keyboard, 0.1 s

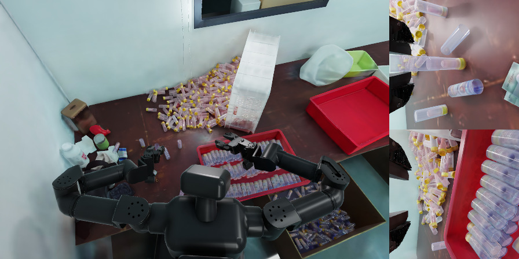R 151 1061 675, -51 54 66, -80 -1 -61, 46. L -215 1126 652, 4 64 77, -100 0 5, 25. Camera 1234, 0 82 57, 100 0 0

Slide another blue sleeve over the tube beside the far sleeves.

L> f6 s2 i2 x10
